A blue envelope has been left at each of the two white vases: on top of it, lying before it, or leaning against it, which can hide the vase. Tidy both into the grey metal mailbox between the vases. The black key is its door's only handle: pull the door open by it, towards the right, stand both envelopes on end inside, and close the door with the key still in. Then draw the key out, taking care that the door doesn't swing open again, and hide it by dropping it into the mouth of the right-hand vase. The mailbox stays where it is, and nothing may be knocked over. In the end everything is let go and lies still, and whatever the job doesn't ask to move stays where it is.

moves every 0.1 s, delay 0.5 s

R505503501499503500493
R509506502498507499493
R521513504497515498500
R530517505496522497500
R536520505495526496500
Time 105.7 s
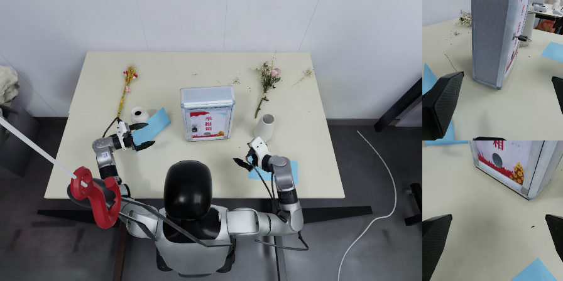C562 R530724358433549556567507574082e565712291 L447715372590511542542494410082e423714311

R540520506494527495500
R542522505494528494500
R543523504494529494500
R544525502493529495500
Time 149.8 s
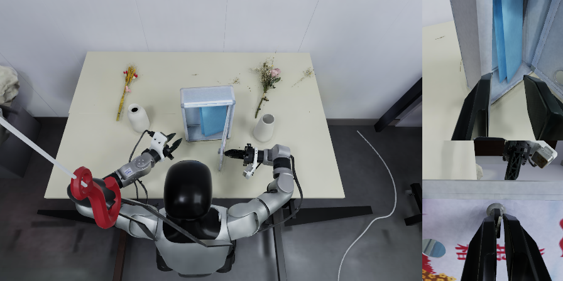C562 R514721354401502511499400501005e558702315 L473712367563520575577500436027e411693301

L495500503
L496501502
L497501501
hold
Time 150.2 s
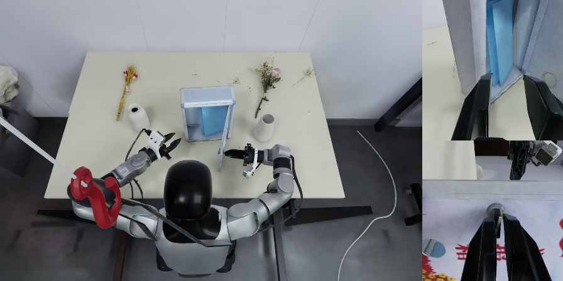C562 R514721354401502511499400501005e558702315 L473709366567518572573499432027e410691300

hold
hold
hold
R497500501500503500496 L500500500500500500473
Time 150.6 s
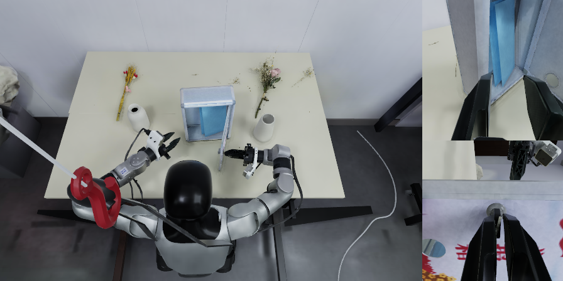C562 R514721354401502511499400501005e558702315 L472709366566518573574499433027e410691299

R494500501500505500496 L500500500500500500473
R486500503500512500496 L500500500500500500486
R480499505501516500496
R476498508501521500496
R475492514502523500496e510506471
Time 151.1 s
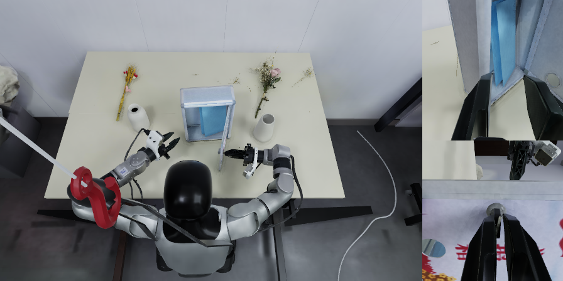C562 R514721354401501511499400501005e559703314 L472709366566518573574499433021e410691299

R476493516501524500496e506507477
R476497515500523500496
R476500514499522500496
R478499515500522499496
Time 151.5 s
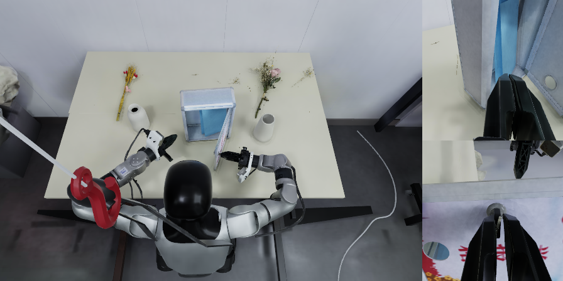C562 R509722354403501525500400503005e562708307 L472709366566518573574499433000e410691299

R480500516500523498496
R481500516500522498496
R483500518500523498496
R484501518501522498496
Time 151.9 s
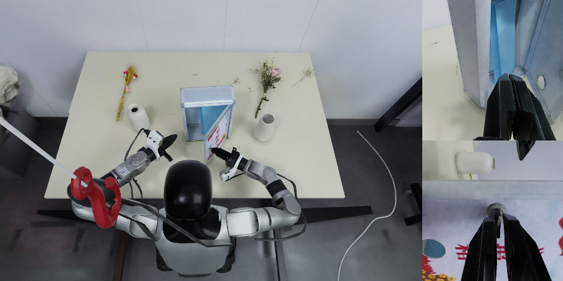C562 R501721359414500551501400501004e563712298 L472709366566518573574499433000e410691299

R486501518501522497496
R488502518501522497496
R488501519501522497496
R489501520500522497496
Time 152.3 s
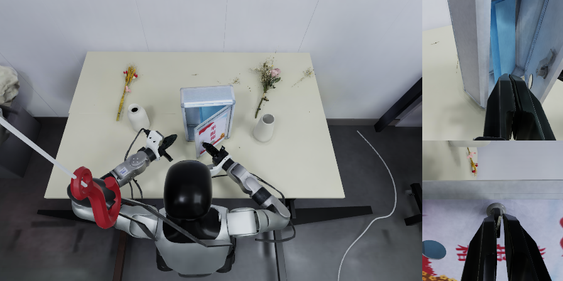C562 R494721366431501572501400503004e556721297 L472709366566518573574499433000e410691299

R492501517500519497496 L504499504
R494502514500516497496 L508499509500501500500
R494501510501512498496 L519497519500503500500
R496501509500511498496 L526497527500504501500
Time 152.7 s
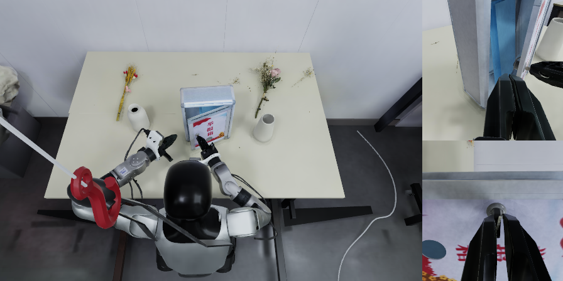C562 R489721373453501588502400502004e543730301 L472709366566518573574499433000e410691299

R497501505500508498496 L522499525500503502500
R497501503500505498496 L515502520499502503500
R497501500 L507502511
R498501498 L503501505
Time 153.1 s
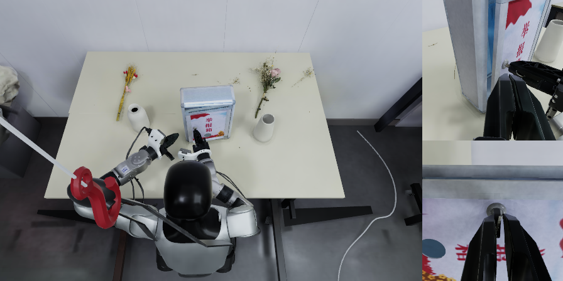C562 R486721380473502596500400502005e529732306 L474709368567517572573498432000e411693302

R497501497
R497501497 L502498500
R497501497 L502498500
R497501497 L503498500
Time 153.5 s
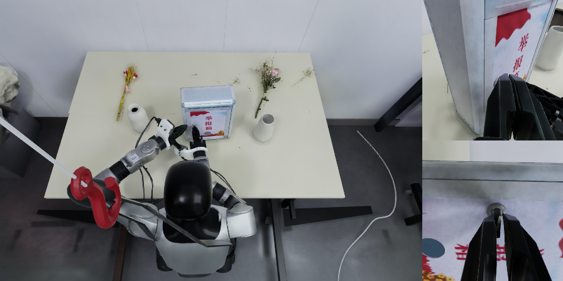C562 R486721383482501598499400501005e524731308 L481708376570518569571498429000e416697311

R497501498 L502498500
R497501498
R498501499
R498501499
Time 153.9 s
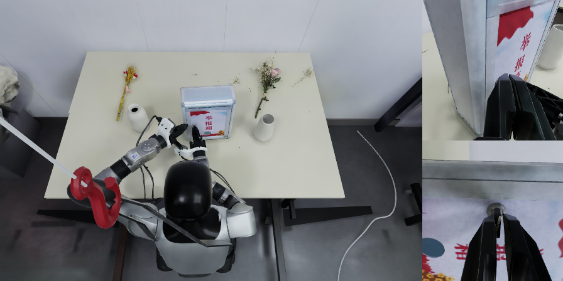C562 R486721383483501599499400501005e523731308 L481708377569519569571498430000e416697312

R498500499
hold
L502500503
L505500506500499500500
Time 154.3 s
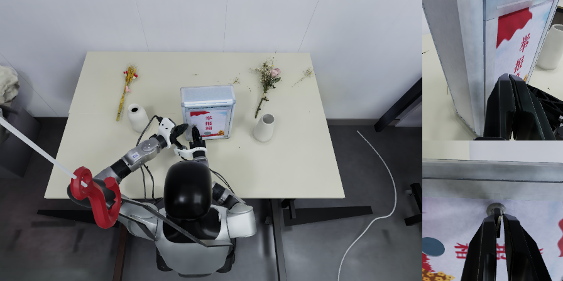C562 R486721383484501599499400501005e523731308 L482708377570519569571499429000e417697312

L508501511
L509501514500498500500
L507501514
L504502511
R499500498 L500501507
R500500495 L500501504
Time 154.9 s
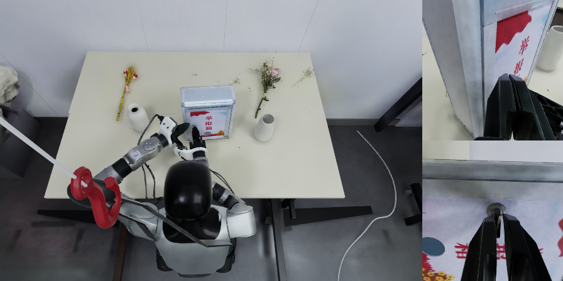C562 R486721382484501599499400501005e523731308 L484707378570518569570499429000e418698314

R501500491 L500500503
R501500487 L499499503
R502497486 L499499502
R504488487505502501496
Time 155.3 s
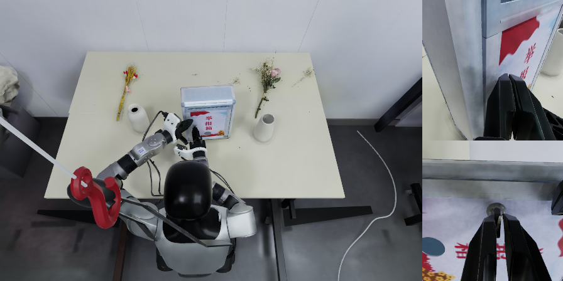C562 R486721382484501599499400501005e523731307 L486708382569518570571499430000e421699317

R504490490504502501496
R504490492504501501496 L500499502
R503491496504501500496
R503492499504501500496
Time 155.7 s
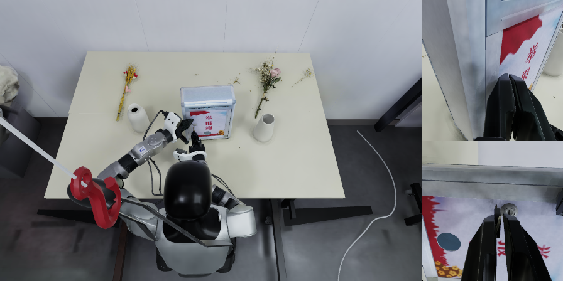C562 R485724379481506598498400506005e524732305 L486708383569518570571499430000e421699318

R503493501504502501496
R503493501504502501496
R503493501503502501496
R503494501503502500496
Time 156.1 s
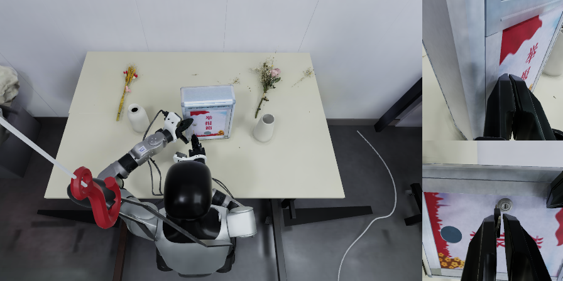C562 R485723375481505598498400505005e525733303 L486708383569518570571499430000e421699318

R503495501
R501496501
R500497501
R500498500
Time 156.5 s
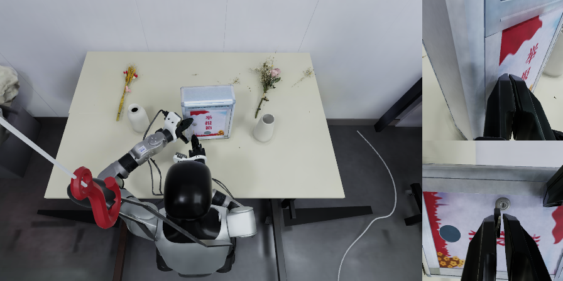C562 R485723374482504598499400504005e525734303 L486708383569518570571499430000e421699318

hold
hold
hold
hold
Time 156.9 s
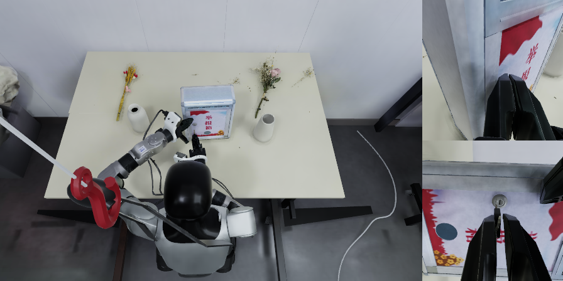C562 R486722375483502598499400502005e525734303 L486708383569518570571499430000e421699318

R506499500498495503496 L498500494
R513498500496490506496 L495500489
R524497499491481513496 L488500476
R531495498488474518496 L483500467
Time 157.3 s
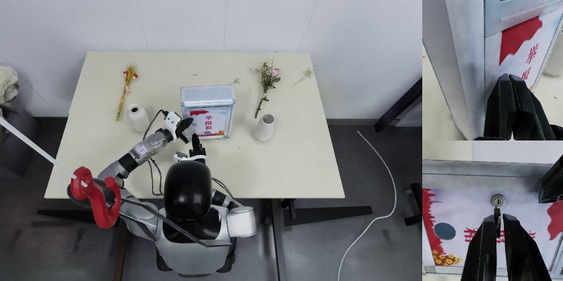C562 R486721375483502599498400502005e526733303 L486708383569518570571499430000e421699318

R535492497486471521496 L475500458
R535488496486471524496 L470497455
R535483498483482526496 L475496462
R537481501479493527496 L486494470500503497500
R539482503475504525496 L496496483500503497500
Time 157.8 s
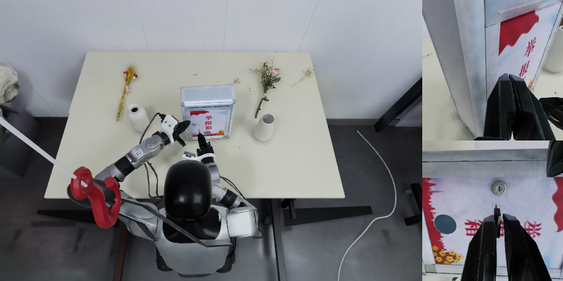C562 R493722375471507595504400508005e536732302 L482708379568519571572501431000e418697313

R542485503472509523496 L498499492
R543486503470512522496 L501502497
R541485503470512521496 L499504498
R541487505472516520496 L499505498
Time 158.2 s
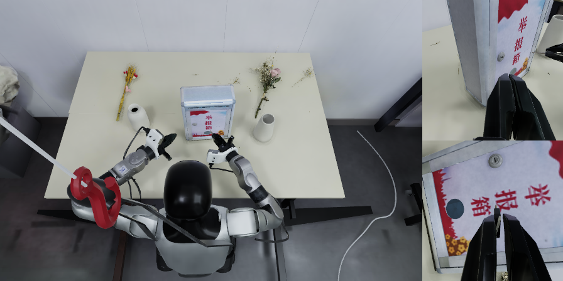C562 R505720375444514581522408531005e554724298 L471708366567520572573501432000e410690299

R541490507473520519496 L499505498497499499500
R542494511475526517496 L499503499
R543497513476530515496 L499502499
R543498513476531513496
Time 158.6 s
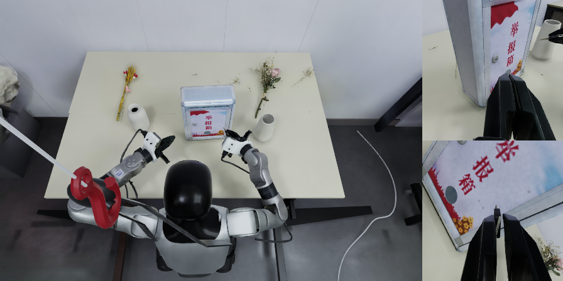C562 R518716376447527580548432555005e557720300 L470706363569517571572502430000e410687296

R543499512476531512496
R543503511475532512496
R542504511476532513496
R547511513476532512496
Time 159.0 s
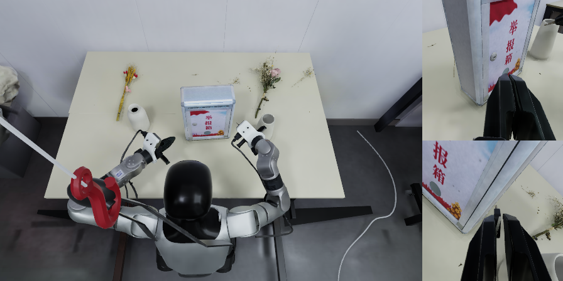C562 R530711380460541582573460556005e558713308 L470707363569518570572499430000e410687296

R545515515478531513496
R536523513484524510496
R530526510489517507496
R521520505495510503496
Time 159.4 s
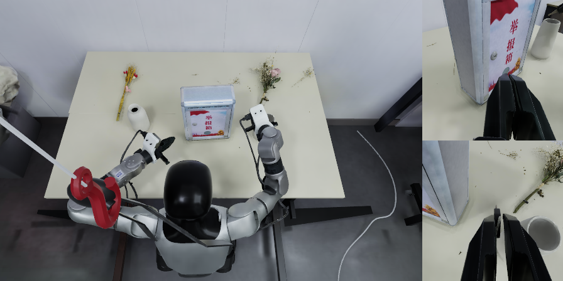C562 R543708386483558580593483532005e555702319 L470707363569518570572499430000e409687296

R510511503499505501496
R504504501
R503499501e505498497
R502495501e504495497
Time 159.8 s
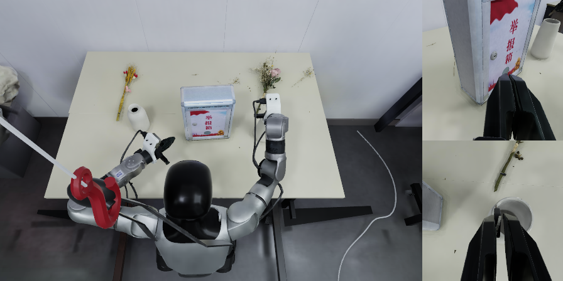C562 R556713391499574567600499503005e550691326 L470707363569518570572499430000e409687296

R498496501502499503496
R498495502502499503496
R500495501
R500496501
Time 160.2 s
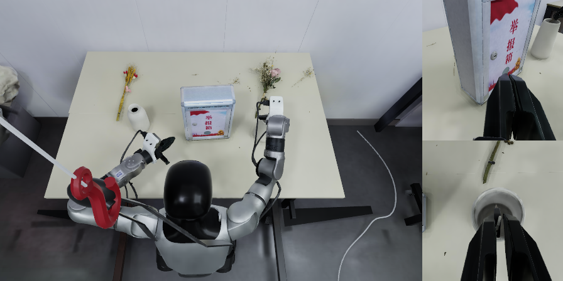C562 R560718392504577564600498496005e549691326 L470707363569518571572499430000e409687296

R500497501
R500498501
hold
hold
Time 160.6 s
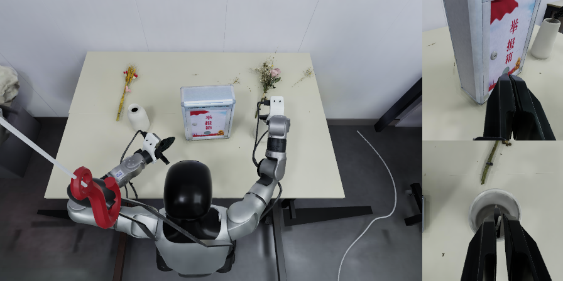C562 R560718392503576564600499496005e550690326 L470707363569518571572499430000e409687296

hold
R500500500500500500518
R500500500500500500518
R500500500500500500513
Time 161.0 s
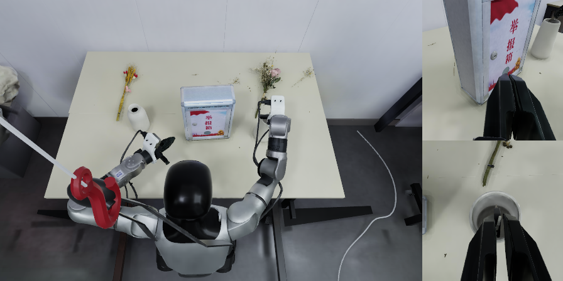C562 R560717392502576565600500496005e550690326 L470707363569518571572499430000e409687296

hold
hold
hold
hold
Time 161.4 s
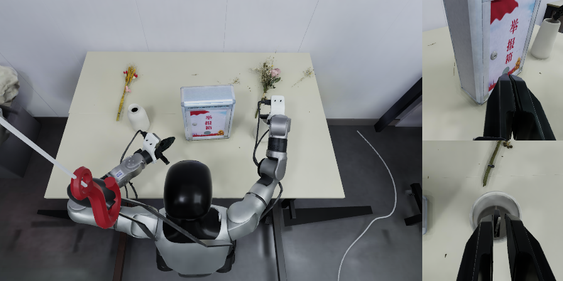C562 R560717392502576565600500496014e550690326 L470707363569518571572499430000e409687296

hold
hold
hold
hold
